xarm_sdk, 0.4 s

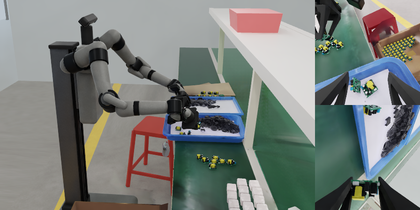R 547 -184 131, 39 63 -67, 5 71 70, 34. L 455 -13 136, -11 -92 -37, -92 23 -32, 52. Camera 521 -1820 827, -9 94 -34, 100 10 0
right.set_servo_cartesian([547.1, -183.6, 131.2, 133.6, 14.5, 161.5])
right.set_gripper_position(320)
left.set_servo_cartesian([455.3, -13.0, 136.1, -139.2, -61.1, -141.1])
left.set_gripper_position(490)

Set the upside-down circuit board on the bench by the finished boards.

right.set_servo_cartesian([576.7, -198.4, 104.8, 145.1, 18.3, 162.3])
right.set_gripper_position(186)
left.set_servo_cartesian([463.1, -20.6, 131.3, -145.5, -52.1, -141.5])
